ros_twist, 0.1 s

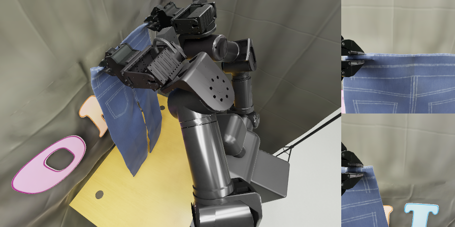R 467 -122 1022, 93 -13 -33, -34 -4 -94, 9. L 445 130 1020, 91 -7 -40, -40 -3 -92, 9. Camera 118 365 1309, 27 -50 -82, -88 -48 0

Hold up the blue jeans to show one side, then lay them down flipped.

right_twist: {linear: {x: 0.004, y: -0.004, z: 0.051}, angular: {x: 0.00, y: 0.00, z: 0.00}}
right_gripper: {position: 0.000}
left_twist: {linear: {x: 0.000, y: 0.000, z: 0.046}, angular: {x: -0.04, y: 0.03, z: -0.02}}
left_gripper: {position: 0.000}
